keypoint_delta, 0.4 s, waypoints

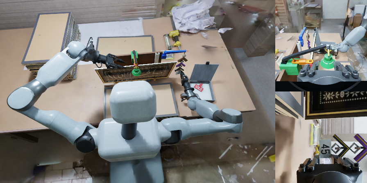R 360 1120 783, -17 7 98, -4 -100 7, 32. L -94 790 615, 86 50 8, 9 0 -100, 41. Camera 1215, -1 88 47, 100 1 0

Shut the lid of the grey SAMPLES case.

R504500483500511499499491500 L500500500500499496499500505
